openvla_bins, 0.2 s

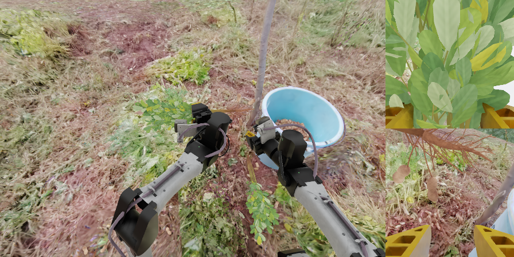R 235 10 743, -31 -54 78, 89 -46 4, 37. L 5 -57 738, -39 -61 69, 0 -75 -66, 50. Camera 876, 0 -69 -72

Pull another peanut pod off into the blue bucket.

115 122 139 132 125 126 102 128 128 128 128 128 128 31
